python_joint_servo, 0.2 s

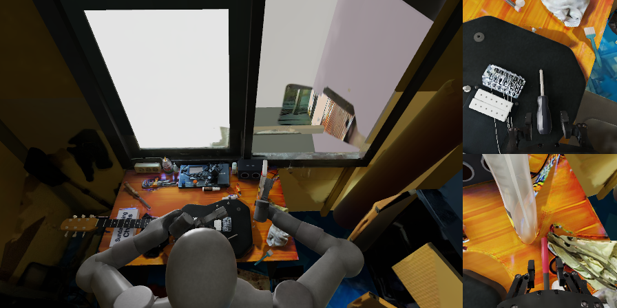R joints 67 50 -83 -101 121 10 -71, 542 -240 75, 61 -20 -77, -30 -96 1, 28. L joints -57 43 65 -120 -84 67 11, 345 -3 120, 18 -55 -82, -90 -42 9, 39. Camera -115 -46 1165, 69 -2 -73, -3 -100 0
right.servo_j([1.170, 0.869, -1.455, -1.763, 2.107, 0.175, -1.231])
right.gripper.move(0.028)
left.servo_j([-0.992, 0.754, 1.130, -2.103, -1.474, 1.165, 0.187])
left.gripper.move(0.039)

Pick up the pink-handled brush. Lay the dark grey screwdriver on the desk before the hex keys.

right.servo_j([1.157, 0.859, -1.454, -1.743, 2.099, 0.146, -1.228])
right.gripper.move(0.027)
left.servo_j([-0.995, 0.749, 1.146, -2.102, -1.477, 1.156, 0.203])
